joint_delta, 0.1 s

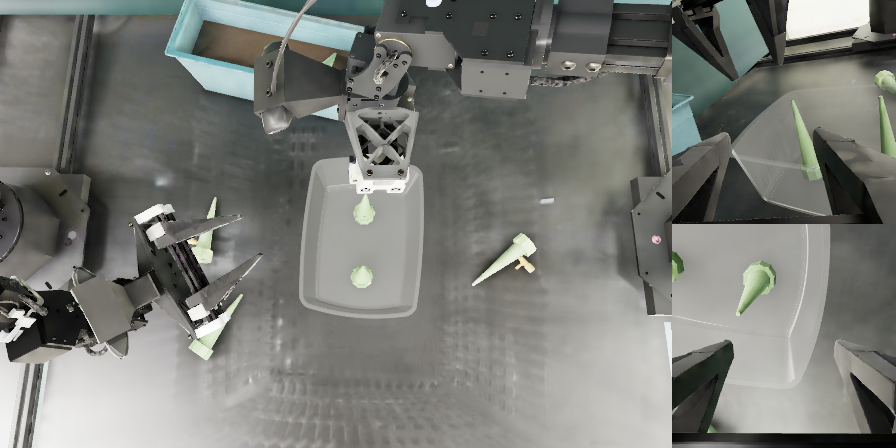R joints -14 19 -6 8 72 -19, 82 -15 150, -10 10 -99, 99 7 -9, 56. L joints -35 19 63 118 92 -159, -21 126 144, 45 -89 10, -85 -46 -25, 43. Camera -133 1 686, 23 4 -97, 2 -100 -3

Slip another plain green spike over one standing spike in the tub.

R489511444483532671501 L500500500500500500501
